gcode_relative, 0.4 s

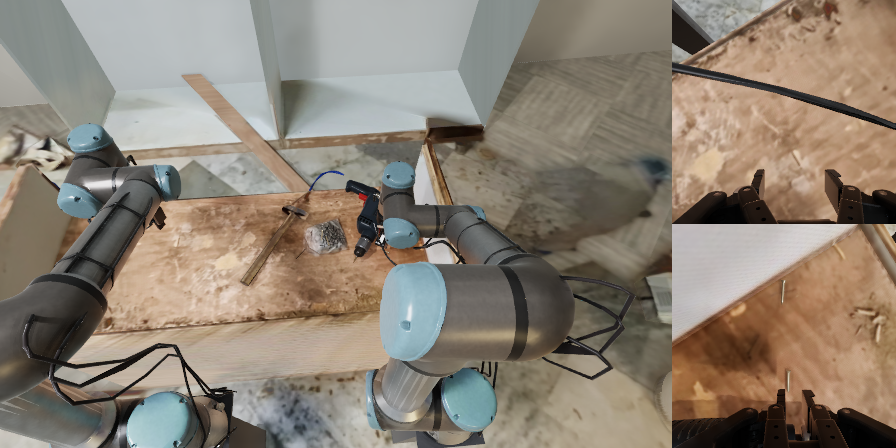R 457 -218 65, 0 0 -100, -85 53 0, 20. L 511 439 174, -1 -1 -100, 52 85 -1, 62. Camera -89 -33 1027, 54 -4 -84, -7 -100 0

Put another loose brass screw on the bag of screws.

T1 G91 G1 X0.2 Y-0.2 Z0.6 A0.0 B0.0 C0.0 S19.5
T2 G91 G1 X0.0 Y0.0 Z0.0 A0.0 B0.0 C0.0 S62.2
